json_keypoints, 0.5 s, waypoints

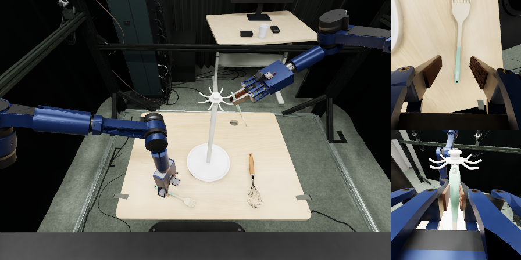R 496 -130 389, -28 87 -41, 95 31 1, 14. L 329 112 50, 0 0 -100, -91 41 0, 50. Base. Camera 24 1 803, 64 0 -77, 0 -100 -1
{"right": {"points": [528.8, -234.5, 438.6, 479.5, -135.5, 389.0, 512.1, -125.0, 389.3]}, "left": {"points": [328.5, 112.1, 169.5, 297.2, 126.2, 49.4, 360.9, 97.9, 49.7]}, "base": [0.0, 0.0, 0.000]}

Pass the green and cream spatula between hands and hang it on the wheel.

{"right": {"points": [527.2, -230.5, 436.5, 484.9, -129.2, 387.0, 504.0, -123.1, 387.2]}, "left": {"points": [328.6, 112.0, 169.6, 297.1, 126.2, 49.4, 361.3, 97.6, 49.8]}}
